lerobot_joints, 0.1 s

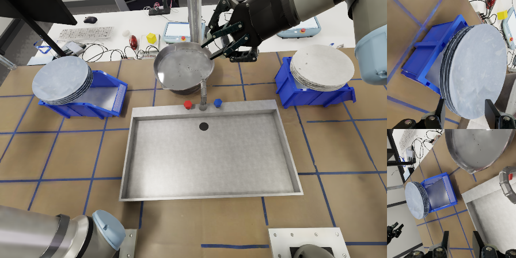R joints 91 -90 94 -116 -45 36, 545 -42 433, 25 70 -67, -34 -58 -74, 31. L joints -34 -119 -65 -102 48 25, 614 729 288, 43 -55 -71, 44 -57 70, 50. Camera 227 -10 687, 41 4 -91, -2 -100 -6
{"right_j1.pos": 91.0, "right_j2.pos": -90.4, "right_j3.pos": 94.4, "right_j4.pos": -115.8, "right_j5.pos": -45.5, "right_j6.pos": 36.4, "right_grip.pos": 36, "left_j1.pos": -34.2, "left_j2.pos": -119.4, "left_j3.pos": -65.4, "left_j4.pos": -101.8, "left_j5.pos": 48.2, "left_j6.pos": 25.2, "left_grip.pos": 57}

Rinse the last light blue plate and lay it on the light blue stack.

{"right_j1.pos": 91.0, "right_j2.pos": -90.4, "right_j3.pos": 94.4, "right_j4.pos": -115.8, "right_j5.pos": -45.5, "right_j6.pos": 36.4, "right_grip.pos": 36, "left_j1.pos": -33.9, "left_j2.pos": -119.1, "left_j3.pos": -64.6, "left_j4.pos": -102.8, "left_j5.pos": 48.3, "left_j6.pos": 25.6, "left_grip.pos": 57}
